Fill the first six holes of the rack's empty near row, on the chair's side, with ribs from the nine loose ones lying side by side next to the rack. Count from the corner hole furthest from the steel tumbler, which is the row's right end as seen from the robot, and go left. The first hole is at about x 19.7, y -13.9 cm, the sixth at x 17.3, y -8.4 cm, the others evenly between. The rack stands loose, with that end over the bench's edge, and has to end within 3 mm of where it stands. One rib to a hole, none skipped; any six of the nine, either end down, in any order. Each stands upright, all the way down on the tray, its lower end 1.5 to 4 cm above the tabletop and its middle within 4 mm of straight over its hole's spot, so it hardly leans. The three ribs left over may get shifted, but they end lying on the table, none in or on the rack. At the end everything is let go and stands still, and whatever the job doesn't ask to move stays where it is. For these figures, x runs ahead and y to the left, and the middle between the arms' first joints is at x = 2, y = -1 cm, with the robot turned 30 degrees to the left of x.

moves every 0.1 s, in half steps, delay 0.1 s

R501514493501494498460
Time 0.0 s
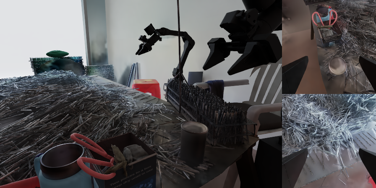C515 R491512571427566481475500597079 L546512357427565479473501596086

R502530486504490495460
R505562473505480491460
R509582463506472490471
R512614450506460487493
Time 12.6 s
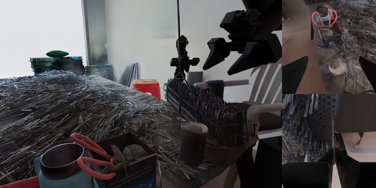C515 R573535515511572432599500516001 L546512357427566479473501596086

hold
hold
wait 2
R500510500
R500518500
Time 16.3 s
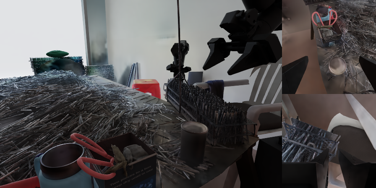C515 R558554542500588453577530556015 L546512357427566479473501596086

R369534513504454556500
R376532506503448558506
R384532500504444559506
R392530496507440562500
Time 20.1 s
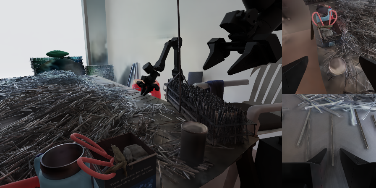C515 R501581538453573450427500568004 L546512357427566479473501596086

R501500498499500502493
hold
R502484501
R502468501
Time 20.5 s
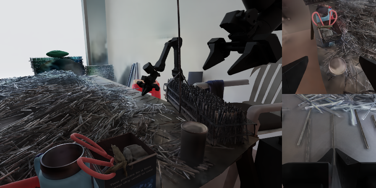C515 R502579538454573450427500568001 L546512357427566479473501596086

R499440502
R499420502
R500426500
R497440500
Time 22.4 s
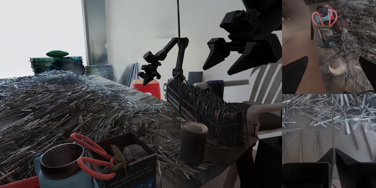C515 R508560538461578450443522579001 L546512357427566479473501596086

R572466502482546439500
R584460501483552437500
R589458501486554437500
R588458499487556439500
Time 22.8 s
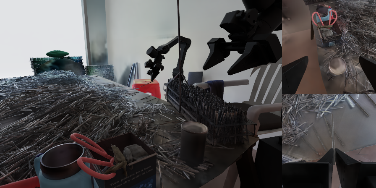C515 R523552538476585453483544588001 L546512357427566479473501596086

R586460498490558438500
R582464497491560440500
R578464496494560439500
R573466495496564441500
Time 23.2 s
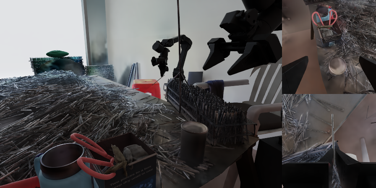C515 R540543537495589456545542579001 L546512357427566479473501596086

R572468496499564441500
R569468497500566442500
R566466497502566443500
R565468495506566444500
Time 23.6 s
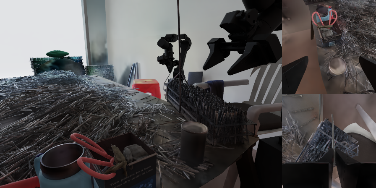C515 R554536536509590456587514547001 L546512357427566479473501596086

R565468495509568444500
R567468484503566447500
R570468474498562451500
R549478450479532479500
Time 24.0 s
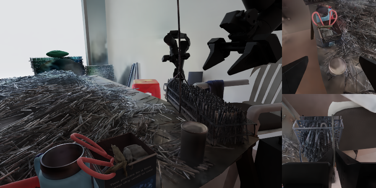C515 R565531533518586453598484508001 L546512357427566479473501596086

R531486431462502507500
R514498435462486523500
R508504448470486522500
R503510466483490514500
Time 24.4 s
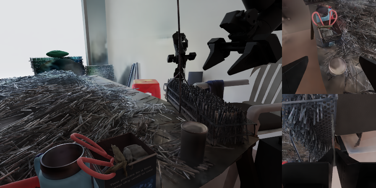C515 R569530521513575435599495513001 L546512357427566479473501596086

R504512474491494508500
R502508489
R501504496
hold
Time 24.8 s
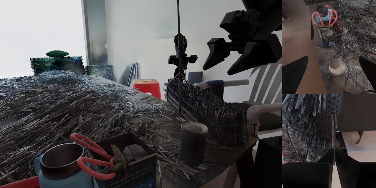C515 R570531518512572432599499516001 L546512357427566479473501596086

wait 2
R504502501
R507504501
R509504502
R507504501
R507504501
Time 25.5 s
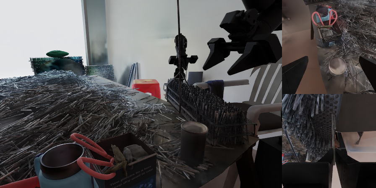C515 R571532518512572432599499516001 L546512357427566479473501596086

R507506501
R507504501
R502506501
R499508502
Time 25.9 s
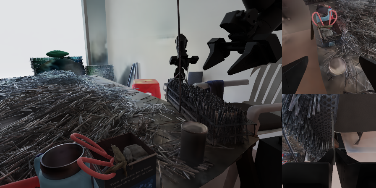C515 R572532518512572432599499517001 L546512357427566479473501596086

R499510502
R503508500
R500508500
R500508500
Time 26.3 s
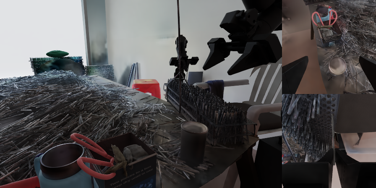C515 R572534518512573432599499517001 L546512357427566479473501596086

R500510500
R500508500
R500506500
hold
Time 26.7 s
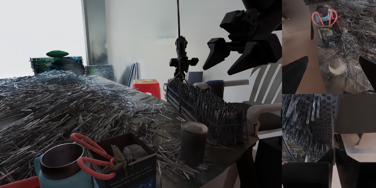C515 R572536518512572432599499516001 L546512357427566479473501596086

hold
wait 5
R502510501
R500516500
R500530500500500503500
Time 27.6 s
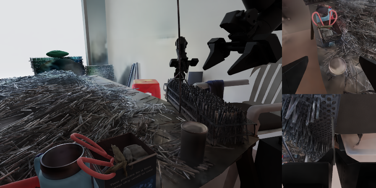C515 R572537518512573432599499516001 L546512357427566479473501596086

R500536500
R500544500
R498542499
R500540500
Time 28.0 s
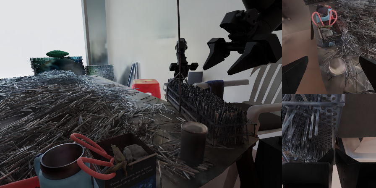C515 R572546518511573432599501516001 L546512357427566479473501596086

R502536501
R500528500
R500522500
R500512500
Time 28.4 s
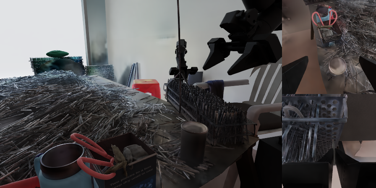C515 R572551518511573432599500516001 L546512357427566479473501596086

R502508501
R500504500500500500516
R498502499500500500516
R500500500500500500513
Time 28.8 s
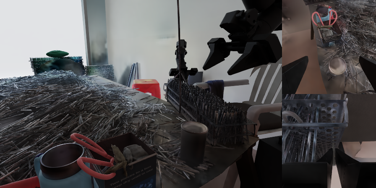C515 R572552518511573432599500516020 L546512357427566479473501596086

hold
hold
hold
hold
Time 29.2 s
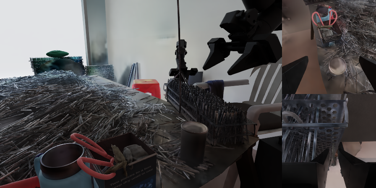C515 R572552519511573433599500516015 L546512357427566479473501596086

hold
R502490513504498501500
R502482525506496502500
R508482555515482510500
R514490578522472517500
R492504591531454532500
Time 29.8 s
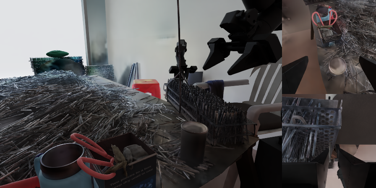C515 R574549531513582444595506531015 L546512357427566479473501596086

R468514592531444543500
R422522565524440552500
R392526539515444556500
R368528521508448552500
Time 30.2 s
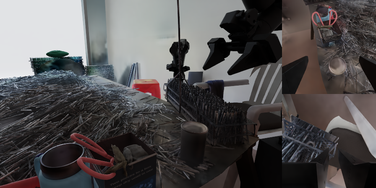C515 R558553542503591459569527567015 L546512357427566479473501596086

R365528515505446552500
R367530509504444551506
R371532505504442551506
R375532500504440551500
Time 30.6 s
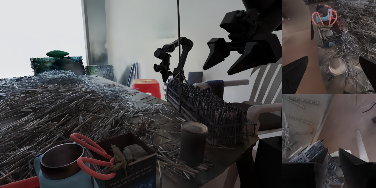C515 R532560544489590459526543587021 L546512357427566479473501596086

R377530499504438554500
R383526494504436556500
R388526495507438559500
R394524498510440562500
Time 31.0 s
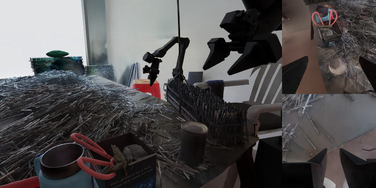C515 R509566544474584453470540587021 L546512357427566479473501596086

R395522499513440561500
R406522501514448557500
R418522503515454553500
R439528503514466542500
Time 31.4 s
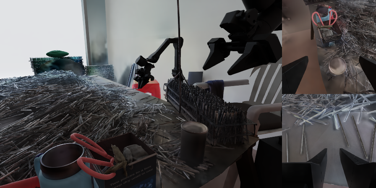C515 R491572544462576448431514571021 L546512357427566479473501596086

R451530502512472535500
R472530502509484521500
R486530504505492512500
R496518502
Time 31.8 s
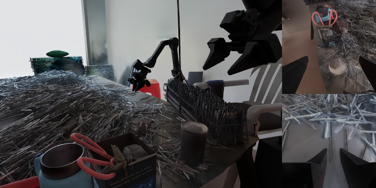C515 R486577545457573447423501563021 L546512357427566479473501596086

R500506500
hold
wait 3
R498504499
R500508497
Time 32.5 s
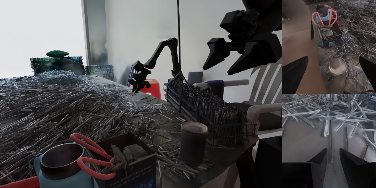C515 R486578545457573447423500563021 L546512357427566479473501596086

R501510496
R503508497
R501508498
R501508498
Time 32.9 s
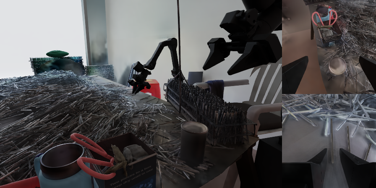C515 R486579544457573447422500563021 L546512357427566479473501596086

R500510500
R500508500
R500508500
R500508500
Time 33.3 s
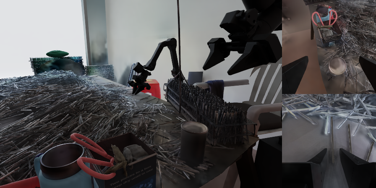C515 R486581544457573447422500563021 L546512357427566479473501596086

R501508498
R500500500
hold
hold
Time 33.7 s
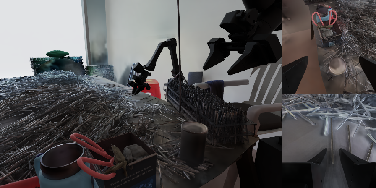C515 R485581544457573447422500563021 L546512357427566479473501596086

hold
R500500500500500500480
R500502500500500500480
R502502501500500500493
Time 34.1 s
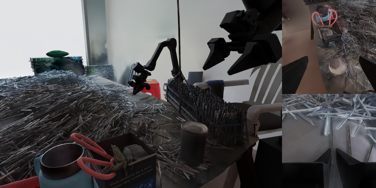C515 R486581544457573447422500563001 L546512357427566479473501596086

hold
R505488504
R509474511
R508444509
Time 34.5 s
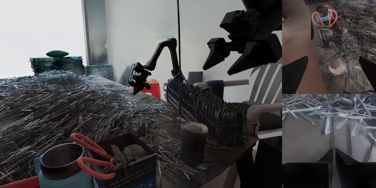C515 R487579545457573447423500563001 L546512357427566479473501596086

R503416505
R500420500
R500436500
R498468499
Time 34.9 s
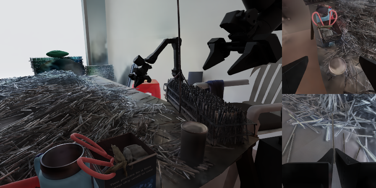C515 R487565546457573447423500563001 L546512357427566479473501596086

R498486499
R498494499
R498498499
R497496497
R498496499
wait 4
R510498498497506492500
R517492499493514483500
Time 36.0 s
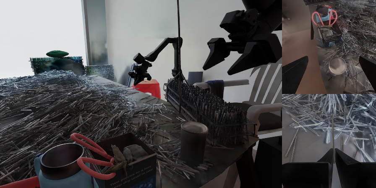C515 R488563545458574447424503565001 L546512357427566479473501596086

R534486495487526470500
R546482492483534459500
R562476493479546448500
R573470492480554440500
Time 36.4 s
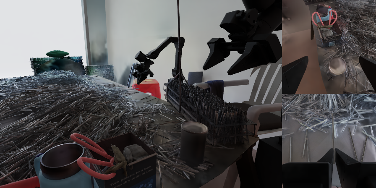C515 R499559544467579449449531580001 L546512357427566479473501596086

R580468493482560439500
R583468493483562440500
R583466493485564442500
R586464490487564441500
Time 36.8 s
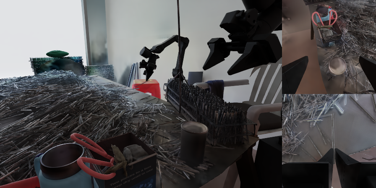C515 R516552542480586453505549587001 L546512357427566479473501596086

R586464490489564443500
R587466488489566443500
R587466488492566442500
R586464487495566442500
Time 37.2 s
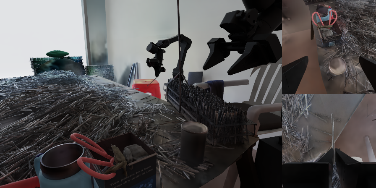C515 R531546540491589455554543572001 L546512357427566479473501596086

R586462487496566441500
R586464490497566442500
R589462489500564442500
R590462491503564442500
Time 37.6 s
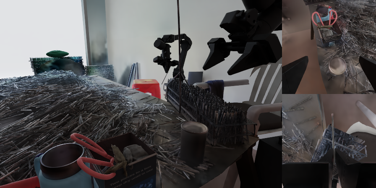C515 R547538537505589456592513537001 L546512357427566479473501596086

R594460486500562445500
R598458482499560446500
R575466459478528473500
R552474440461498503500
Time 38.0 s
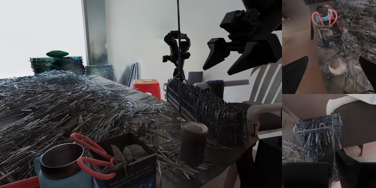C515 R566530531516583446599484504001 L546512357427566479473501596086

R526490440460482521500
R511500451471482525500
R503508466483490517500
R505510473491494511500
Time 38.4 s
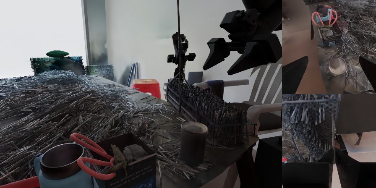C515 R569530522512573433599499516001 L546512357427566479473501596086

R503506487
R500502497
hold
hold
